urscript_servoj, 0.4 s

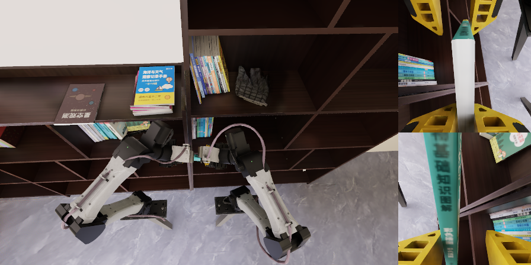R joints 19 43 52 -59 -29 -63, 163 -77 336, 36 65 -67, 91 -11 39, 34. L joints -41 59 71 -68 18 57, 151 23 372, 21 -58 -79, -93 12 -34, 10. Camera -159 -23 1056, 52 -3 -86, -5 -100 1
servoj([0.3401, 0.7585, 0.9066, -1.0346, -0.5056, -1.0910]) # right
rq_move(163) # right
servoj([-0.7226, 1.0354, 1.2444, -1.1851, 0.3086, 0.9921]) # left
rq_move(229) # left

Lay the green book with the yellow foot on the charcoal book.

servoj([0.3303, 0.7498, 0.8993, -1.0492, -0.5068, -1.0918]) # right
rq_move(162) # right
servoj([-0.7219, 1.0328, 1.2472, -1.1587, 0.3249, 0.9917]) # left
rq_move(255) # left
